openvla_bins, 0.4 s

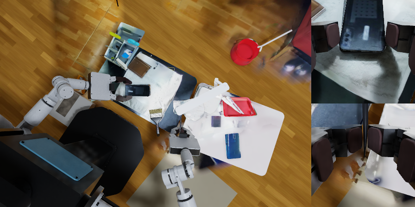R 152 163 1351, 2 -28 96, 99 10 1, 17. L -168 -85 1398, 71 4 70, 1 100 -7, 71. Camera 1420, 0 -9 -100

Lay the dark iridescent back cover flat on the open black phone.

88 89 127 129 126 113 42 127 127 129 128 128 127 176
